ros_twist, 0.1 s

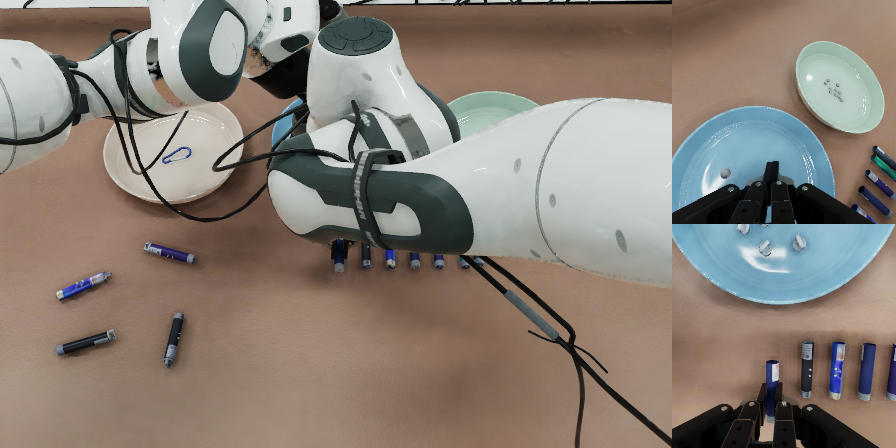R 500 -20 34, -3 3 -100, 0 -100 -3, 12. L 693 -31 72, 9 -59 -80, -74 -58 34, 3. Camera -8 -2 854, 55 -1 -83, -1 -100 1

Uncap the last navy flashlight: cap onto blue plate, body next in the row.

right_twist: {linear: {x: -0.001, y: 0.003, z: -0.015}, angular: {x: 0.03, y: 0.00, z: 0.00}}
right_gripper: {position: 0.000}
left_twist: {linear: {x: 0.001, y: 0.003, z: -0.033}, angular: {x: 0.03, y: -0.04, z: -0.03}}
left_gripper: {position: 0.000}
